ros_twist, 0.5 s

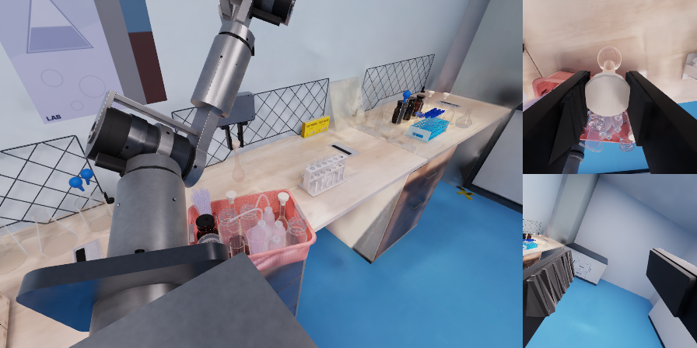R 219 -512 741, 99 6 12, 0 -89 46, 72. L 413 718 261, 0 -9 -100, 99 -17 1, 30. Base. Head 55 35. Camera 56 46 665, 47 67 -57, 82 -57 0

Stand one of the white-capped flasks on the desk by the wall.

right_twist: {linear: {x: 0.000, y: 0.000, z: 0.000}, angular: {x: 0.00, y: 0.00, z: 0.00}}
right_gripper: {position: 0.072}
left_twist: {linear: {x: -0.085, y: 0.190, z: -0.070}, angular: {x: 0.04, y: 0.03, z: 0.06}}
left_gripper: {position: 0.025}
cmd_vel: {linear: {x: 0.000, y: 0.000}, angular: {z: 0.000}}
head: {pan: 0.00, tilt: 0.00}
